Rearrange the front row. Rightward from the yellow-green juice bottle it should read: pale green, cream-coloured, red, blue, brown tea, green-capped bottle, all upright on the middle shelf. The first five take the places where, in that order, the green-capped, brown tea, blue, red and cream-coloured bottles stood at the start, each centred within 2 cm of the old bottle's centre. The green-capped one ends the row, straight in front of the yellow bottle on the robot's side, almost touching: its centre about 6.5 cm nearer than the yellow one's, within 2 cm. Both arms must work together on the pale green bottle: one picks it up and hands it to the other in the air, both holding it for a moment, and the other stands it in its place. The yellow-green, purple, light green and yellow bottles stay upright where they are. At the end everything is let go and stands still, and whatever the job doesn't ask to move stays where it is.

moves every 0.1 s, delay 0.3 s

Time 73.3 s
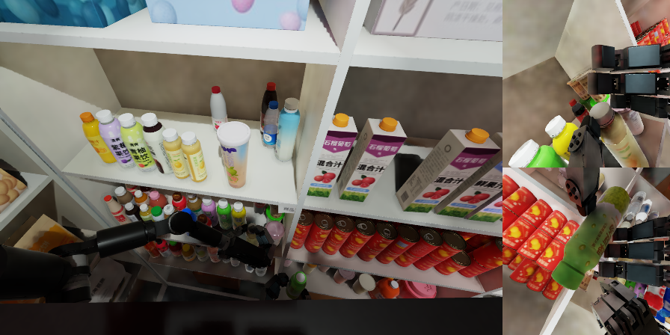C547 R544716305549510587587506450027e606628214 L506692350520506598598496481000e393632299 E500548

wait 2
L501502500
L503503499
L502504500
L501505500
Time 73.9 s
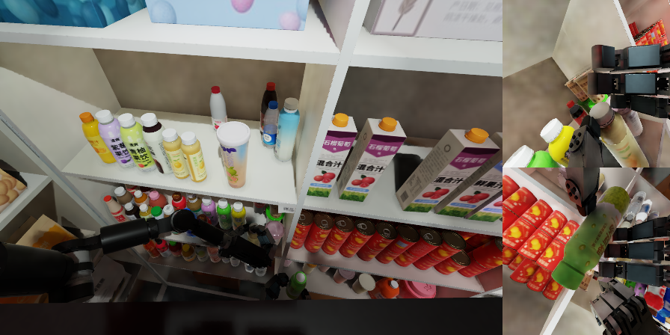C547 R544716305549510587587506450027e606628214 L507692350521506598598497479000e395631301 E500548

L500504500500500500540
L500501499500500500540
L500500500500500500524
L500501500500500500510
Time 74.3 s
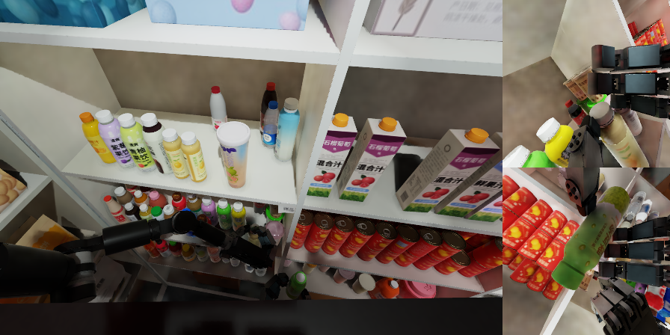C547 R544716305549510587587506450027e606628214 L508694350521506598598497479014e396631300 E500548

hold
hold
hold
hold
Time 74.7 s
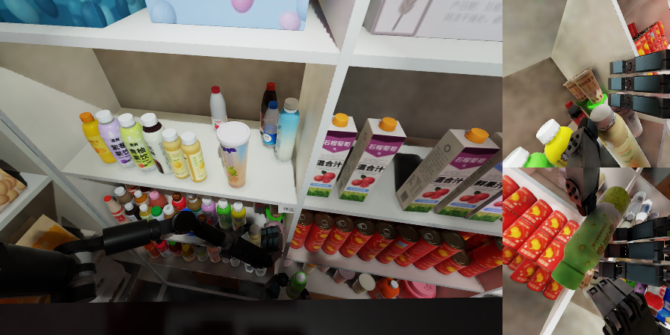C547 R544716305549510587587506450027e606628214 L508693350521505598598496479053e396631300 E500548

hold
L499500498501500502500
L499499495501501504500
L499499495501501504500
L499499496502500504500
L500500497502500503500
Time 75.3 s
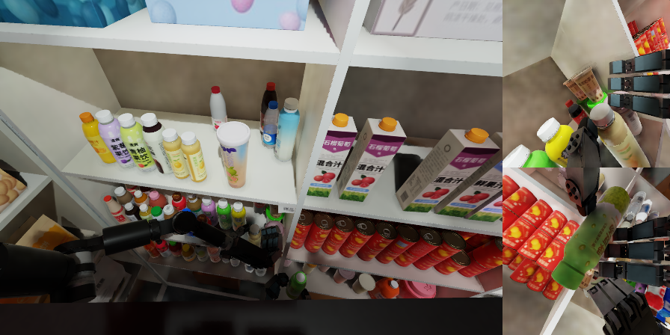C547 R544716305549510587587506450027e606628214 L508694350521506598598498479052e396631301 E500548

L500499498
L499499497
L499499497
L499500497
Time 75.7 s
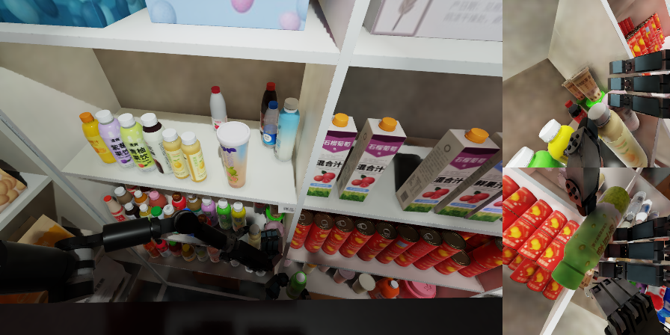C547 R544716305549510587587506450027e606628214 L507693348521505598598503479052e396630303 E500548

L500500497
L500500497e500504494
L500499498e500504494
L500500497
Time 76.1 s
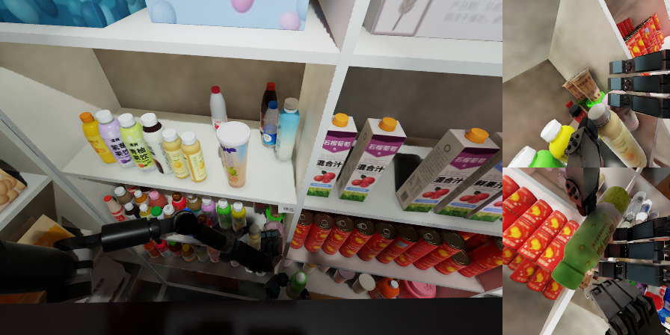C547 R544716305549510587587506450027e606628214 L507693347521505598598503479052e395630302 E500548

L499500498
L499499498
L500499498
L500500498
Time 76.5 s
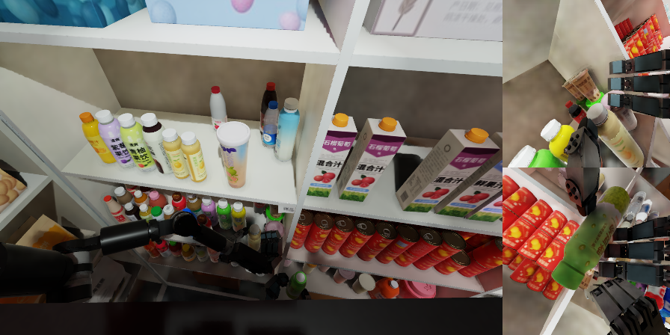C547 R544716305549510587587506450027e606628214 L507693346521505598598503479052e395631301 E500548

L499500497
L499499497
L500499498
hold
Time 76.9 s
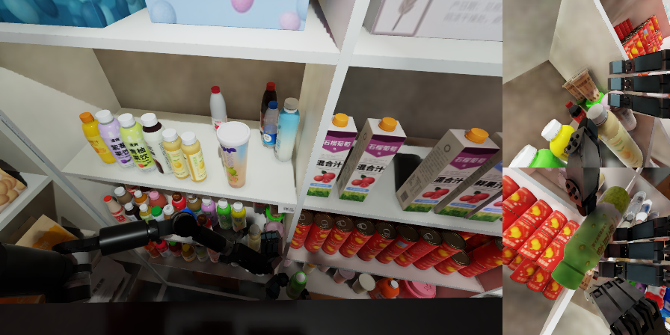C547 R544716305549510587587506450027e606628214 L507692345521505598598503479052e394631301 E500548

hold
hold
hold
L500501499498500499500e499501498
